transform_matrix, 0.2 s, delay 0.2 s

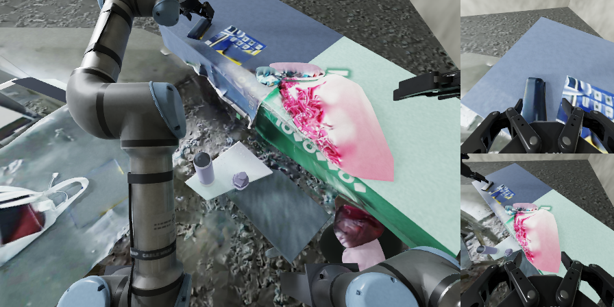R 370 -363 593, 50 1 -87, 1 -100 -1, 87. L 971 119 385, 47 -26 -85, -36 -93 9, 88. Camera 73 9 917, 46 -1 -89, -1 -100 0
right matrix: 0.868 0.014 0.496 0.370 0.009 -1.000 0.012 -0.363 0.496 -0.006 -0.868 0.593; gripper: 0.087
left matrix: 0.809 -0.358 0.465 0.971 -0.263 -0.929 -0.259 0.119 0.525 0.087 -0.847 0.385; gripper: 0.088

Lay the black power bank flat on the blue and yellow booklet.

left matrix: 0.768 -0.442 0.464 0.985 -0.378 -0.897 -0.229 0.129 0.517 0.000 -0.856 0.366
